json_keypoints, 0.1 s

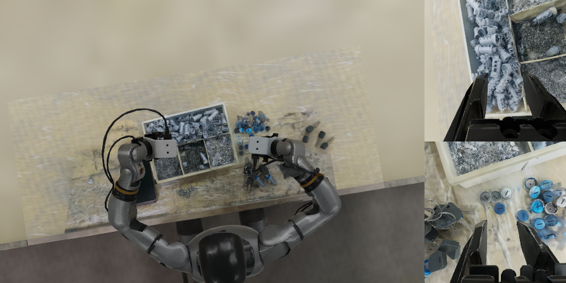R 278 -148 46, 14 48 -86, 96 -26 1, 33. L 335 116 115, 16 -52 -84, -97 8 -23, 37. Camera 256 -3 1517, 4 -1 -100, -16 -99 0
{"right": {"points": [261.5, -205.8, 149.5, 252.4, -140.8, 45.5, 303.6, -154.8, 45.8]}, "left": {"points": [316.7, 178.8, 215.5, 307.7, 118.8, 108.0, 363.3, 114.2, 121.2]}}

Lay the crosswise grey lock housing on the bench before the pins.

{"right": {"points": [269.2, -200.7, 152.2, 256.0, -139.3, 46.7, 306.6, -149.2, 47.2]}, "left": {"points": [326.0, 161.1, 223.3, 314.7, 113.6, 110.2, 369.4, 107.6, 121.1]}}
